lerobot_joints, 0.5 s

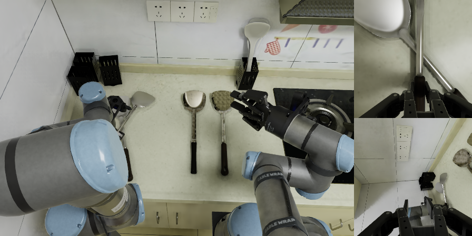R joints -98 -63 -153 14 147 71, 309 -204 353, 63 75 -21, -13 -16 -98, 42. L joints -72 -85 -146 -39 90 43, 339 218 19, 0 0 -100, -42 -91 0, 24. Camera -157 -55 994, 53 2 -85, 4 -100 0
{"right_j1.pos": -98.3, "right_j2.pos": -63.1, "right_j3.pos": -153.0, "right_j4.pos": 13.9, "right_j5.pos": 146.6, "right_j6.pos": 70.8, "right_grip.pos": 48, "left_j1.pos": -72.1, "left_j2.pos": -85.2, "left_j3.pos": -145.6, "left_j4.pos": -39.2, "left_j5.pos": 89.9, "left_j6.pos": 42.6, "left_grip.pos": 27}

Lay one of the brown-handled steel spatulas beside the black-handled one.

{"right_j1.pos": -97.0, "right_j2.pos": -63.4, "right_j3.pos": -153.1, "right_j4.pos": 15.1, "right_j5.pos": 145.4, "right_j6.pos": 71.6, "right_grip.pos": 48, "left_j1.pos": -75.1, "left_j2.pos": -76.5, "left_j3.pos": -137.4, "left_j4.pos": -58.9, "left_j5.pos": 87.5, "left_j6.pos": 40.3, "left_grip.pos": 0}
